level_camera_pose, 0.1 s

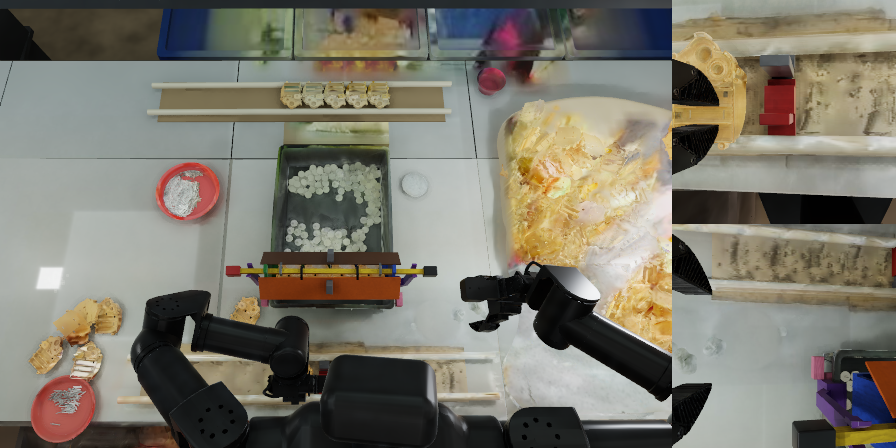R 342 1179 215, -26 96 0, 0 0 100, 78. L -96 1329 34, -1 100 1, 0 1 -100, 17. Camera 1389, 0 94 35, 100 0 0
R586795304474596500500500600078 L476832259499600501500501400017

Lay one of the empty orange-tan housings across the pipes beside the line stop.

R586795304474596500500500600079 L477833259499600501500501400000
